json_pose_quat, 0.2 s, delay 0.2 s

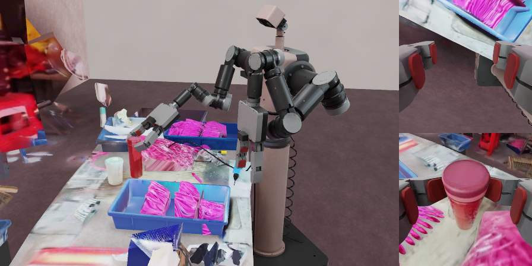R 672 -115 151, 80 22 -55, 26 -97 -2, 39. L 343 412 202, 1 -3 -100, -2 -100 3, 106. Camera 996 1677 874, -32 -88 -34, -94 34 0
{"right": {"position": [0.672, -0.115, 0.151], "rotation": [0.071, -0.875, -0.109, -0.467], "gripper": 0.039}, "left": {"position": [0.343, 0.412, 0.202], "rotation": [0.016, 1.000, -0.008, 0.007], "gripper": 0.106}}

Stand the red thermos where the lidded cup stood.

{"right": {"position": [0.671, -0.116, 0.173], "rotation": [0.071, -0.876, -0.107, -0.466], "gripper": 0.002}}
